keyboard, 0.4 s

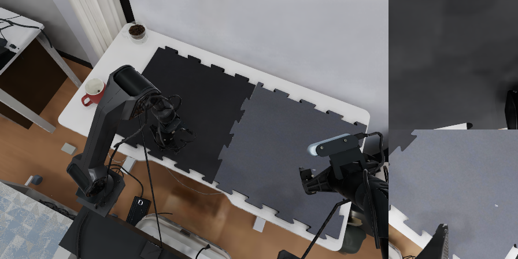R 293 555 126, 4 88 47, 95 -18 26, 88. L -122 932 286, -17 97 -16, 72 1 -69, 0. Camera 964, 0 93 36, 100 0 0

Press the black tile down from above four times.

R> d10 r4 s53 i6 e9 j2 x1 L> d10 r32 s1 e2
